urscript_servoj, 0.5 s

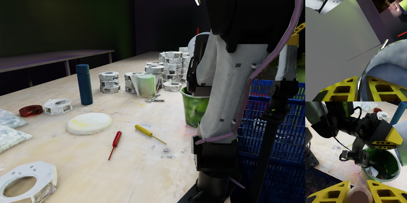R joints 125 74 82 -80 64 57, -11 -37 327, 66 63 -41, 74 -64 21, 17. L joints -49 72 21 71 34 115, 155 -7 283, 10 -96 27, 61 -15 -78, 8. Camera -124 629 342, 65 -68 -35, -72 -69 0
servoj([2.1878, 1.2969, 1.4341, -1.3933, 1.1228, 0.9982]) # right
rq_move(210) # right
servoj([-0.8617, 1.2637, 0.3586, 1.2349, 0.5856, 2.0139]) # left
rq_move(233) # left

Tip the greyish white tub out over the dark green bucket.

rq_move(249) # right
servoj([-0.8401, 1.2981, 0.3178, 1.3253, 0.6009, 2.0179]) # left
rq_move(255) # left
